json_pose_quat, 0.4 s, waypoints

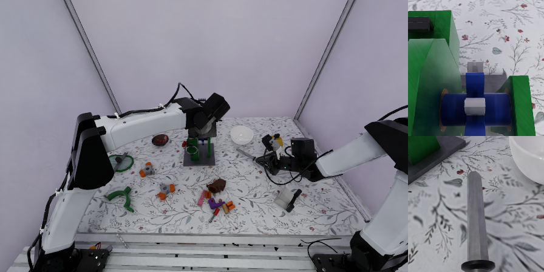R 368 -226 52, 54 67 -50, 73 -67 -12, 14. L 416 25 184, 69 3 -72, 4 -100 0, 10. Camera -74 2 598, 74 3 -67, 2 -100 -2
{"right": {"position": [0.368, -0.226, 0.052], "rotation": [0.247, -0.806, -0.319, -0.432], "gripper": 0.014}, "left": {"position": [0.416, 0.025, 0.184], "rotation": [0.008, -0.928, -0.018, -0.371], "gripper": 0.010}}

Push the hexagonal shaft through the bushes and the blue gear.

{"right": {"position": [0.397, -0.207, 0.099], "rotation": [0.162, -0.678, -0.453, -0.555], "gripper": 0.000}, "left": {"rotation": [0.009, -0.928, -0.017, -0.371], "gripper": 0.000}}
